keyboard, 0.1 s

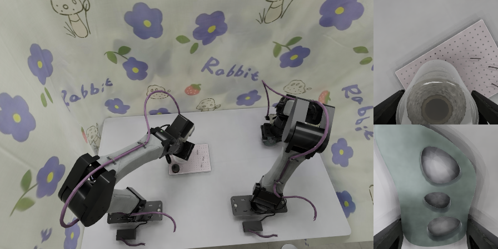R 368 885 451, 0 100 0, 100 0 -8, 57. L -33 794 372, 18 92 36, 89 1 -45, 62. Camera 898, -1 86 52, 100 1 0

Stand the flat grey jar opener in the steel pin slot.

R> x2 L> x2
